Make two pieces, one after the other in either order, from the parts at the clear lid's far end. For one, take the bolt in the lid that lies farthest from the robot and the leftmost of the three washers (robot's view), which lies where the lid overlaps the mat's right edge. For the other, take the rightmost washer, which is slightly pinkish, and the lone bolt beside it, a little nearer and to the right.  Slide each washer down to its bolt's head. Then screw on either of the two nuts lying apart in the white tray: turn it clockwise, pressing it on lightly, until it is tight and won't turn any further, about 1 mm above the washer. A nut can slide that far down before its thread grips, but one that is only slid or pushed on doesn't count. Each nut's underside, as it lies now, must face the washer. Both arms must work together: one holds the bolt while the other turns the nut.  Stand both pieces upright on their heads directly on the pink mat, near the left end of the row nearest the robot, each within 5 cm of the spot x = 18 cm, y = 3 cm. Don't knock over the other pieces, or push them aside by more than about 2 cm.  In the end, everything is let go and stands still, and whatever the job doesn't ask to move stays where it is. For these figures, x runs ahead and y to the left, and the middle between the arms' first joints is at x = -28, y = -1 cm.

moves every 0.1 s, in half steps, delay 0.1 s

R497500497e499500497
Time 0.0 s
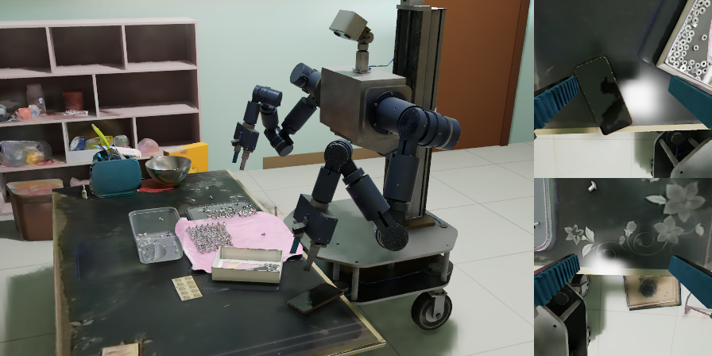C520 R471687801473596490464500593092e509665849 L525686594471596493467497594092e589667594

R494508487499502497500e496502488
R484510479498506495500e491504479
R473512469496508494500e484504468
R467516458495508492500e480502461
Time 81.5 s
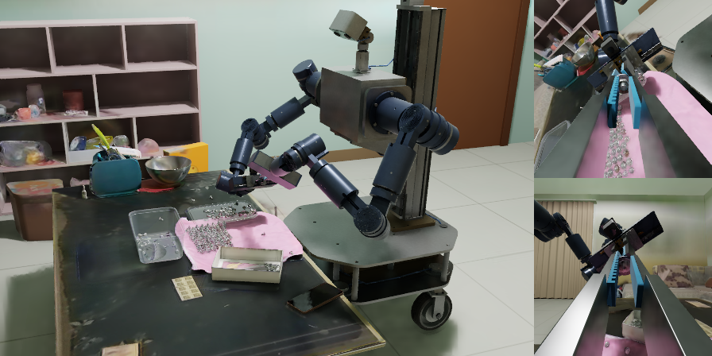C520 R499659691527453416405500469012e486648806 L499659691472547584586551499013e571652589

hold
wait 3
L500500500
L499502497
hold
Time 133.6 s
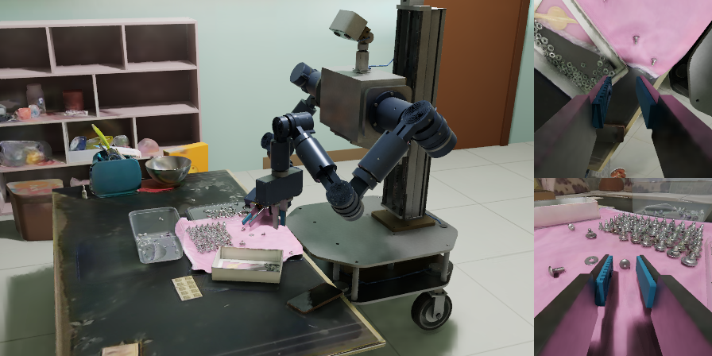C520 R484707701444532424420501560024e506668825 L512681640500600500570500571025e553639598

hold
hold
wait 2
L495502507e496500505
L486510520503498499500e491502518
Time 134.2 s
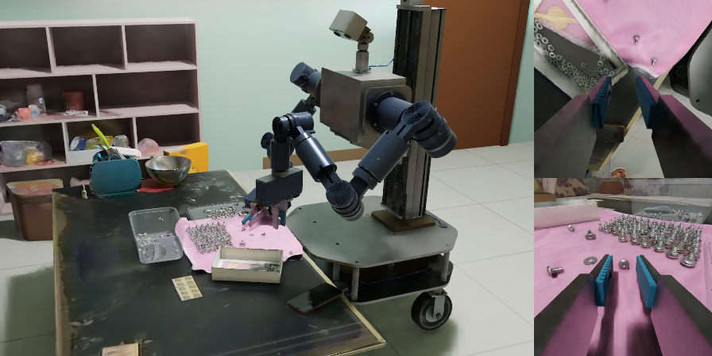C520 R483707701444531424420501560024e506668825 L512681640500600500570500571025e553639599

L473518539503496497500e486504533
L462526556505496498500e480504548
L456532571504498500500e478504560
L454536579504498500500e476500570
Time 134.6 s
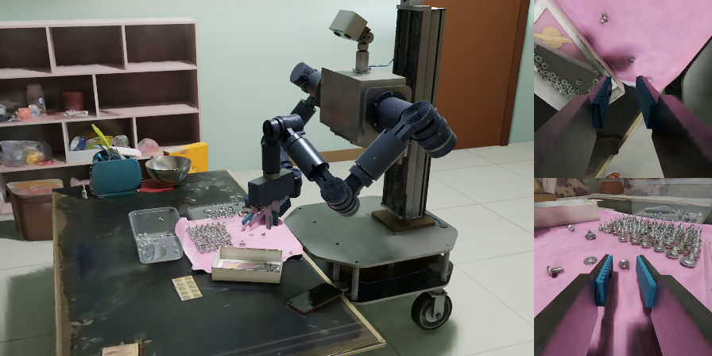C520 R483707701444531424420501560024e506668825 L505686649502600502568497573025e549639607

L453538585505498498500e477498579
L454540590e479494586
L460538590e480488589
L466536586497502501500e485486586
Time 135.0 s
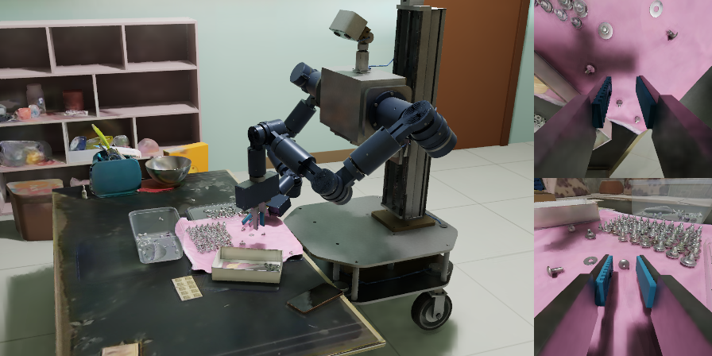C520 R483707701444531424420501560024e506668825 L495695667503600505567495574025e545638624

L473532579e490482584
L480526571497504503500e494482574
L484522560495506502500e496480567
L489518547495504502500e500482558
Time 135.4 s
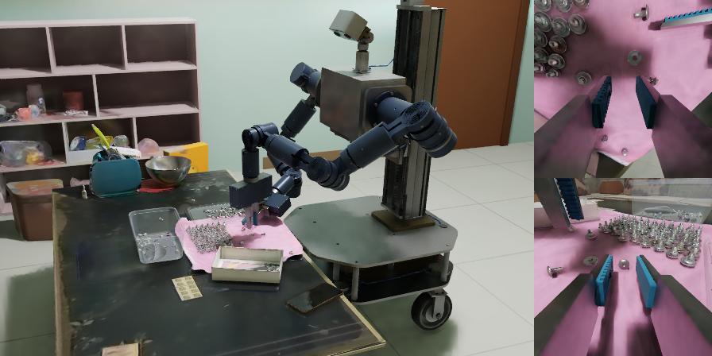C520 R483707701444531424420501560024e506668825 L489702683502600502568498573025e543635640

L493512536497504503500e501488539
L499506521e501492522
L500502506e501498509
hold
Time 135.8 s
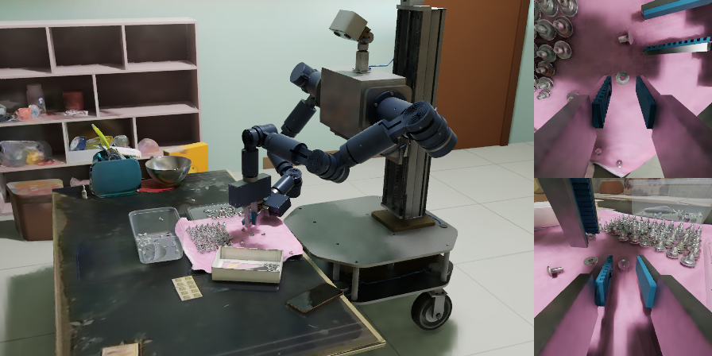C520 R483707701444531424420501560024e506668825 L488704690500600499570500571025e543633648

hold
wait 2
R497500497
R496502494
R498500495
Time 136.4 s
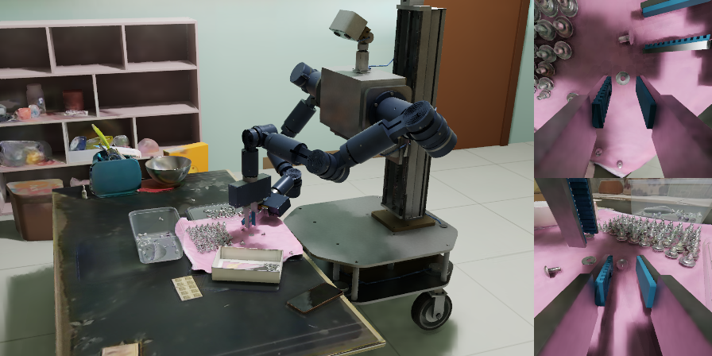C520 R483708701443531424420500560024e506668825 L488704690500600499570500571025e543633648

R497500497
R497502497
R497502497
R497500497
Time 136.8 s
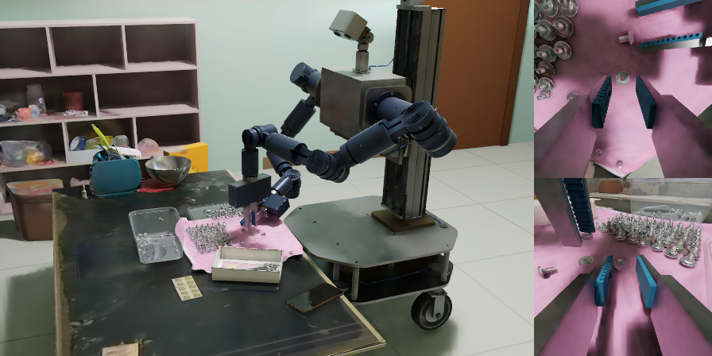C520 R482708701443531424420500560024e506668824 L488704690500600499570500571025e543633648

R498500495
R500502496
R497502497
R497500497
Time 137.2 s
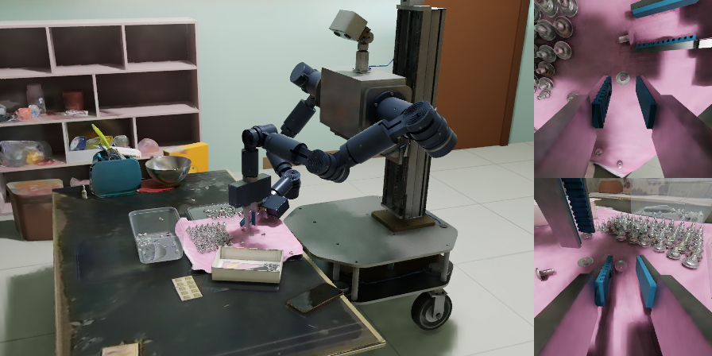C520 R482709700443531424420500560024e506668823 L488704690500600499570500571025e543633648

R497500497
R497500497
hold
hold
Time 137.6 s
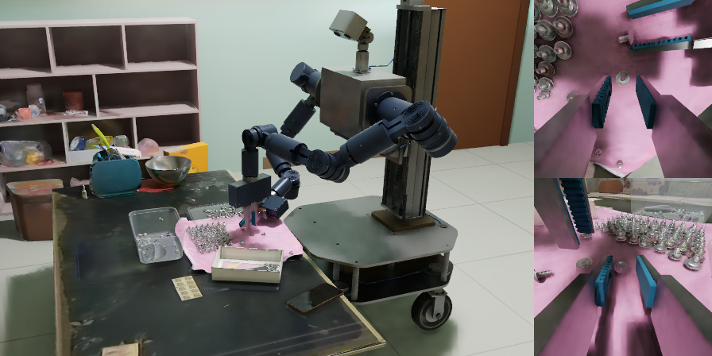C520 R481709699443531424420500560024e505668823 L488704690500600499570500571025e543633648

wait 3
R499502497
R500502496
R500500496
R501500496
R501500496
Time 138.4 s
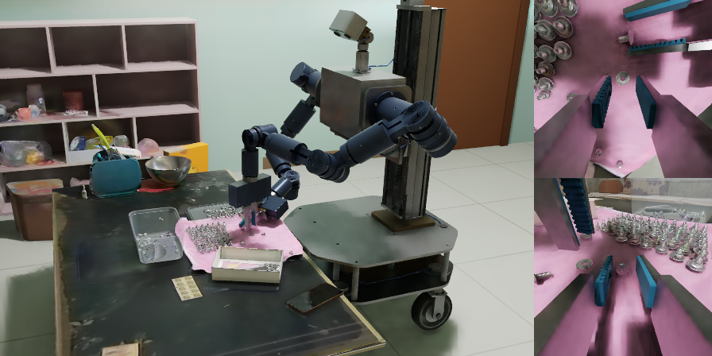C520 R481709698443531424420500560024e505668822 L488704690500600499570500571025e543633648

hold
hold
hold
hold
R500500500500500500485 L501506498
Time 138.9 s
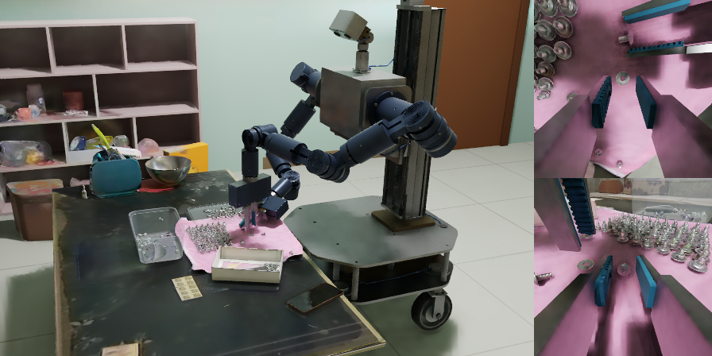C520 R481709698443531424420500560024e505668822 L488704690500600499570500571025e543633648

R500500500500500500485 L503512499
L503514499
L501512498
L501510498
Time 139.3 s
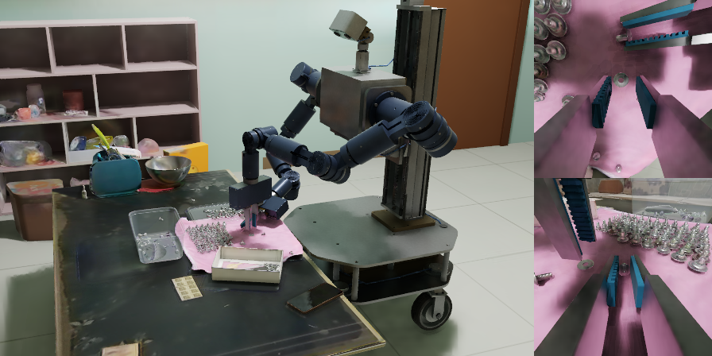C520 R481709698443531424420500560012e505668822 L488706690500600500570500571025e543634648

R500500500500500500505 L503510499e507514509
L503510499e509514510
L503508499
L501506498
